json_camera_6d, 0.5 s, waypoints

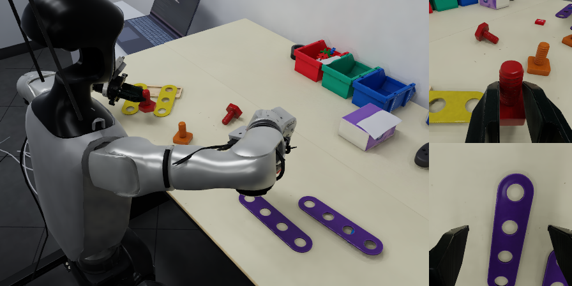R 91 84 900, -17 69 70, 71 -41 57, 72. L -195 -127 1156, 96 29 2, -16 61 -78, 20. Camera 708, 0 -78 -63
{"right": {"position": [0.091, 0.084, 0.900], "rotation": [-0.686, -0.594, 0.420, 0.708, -0.413, 0.573], "gripper": 0.072}, "left": {"position": [-0.195, -0.127, 1.156], "rotation": [0.237, -0.739, -0.631, -0.165, 0.609, -0.776], "gripper": 0.020}}

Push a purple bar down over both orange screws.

{"right": {"position": [0.132, 0.121, 0.874], "rotation": [-0.595, -0.671, 0.443, 0.787, -0.377, 0.488], "gripper": 0.072}, "left": {"position": [-0.194, -0.127, 1.156], "rotation": [0.237, -0.739, -0.631, -0.165, 0.609, -0.776], "gripper": 0.000}}
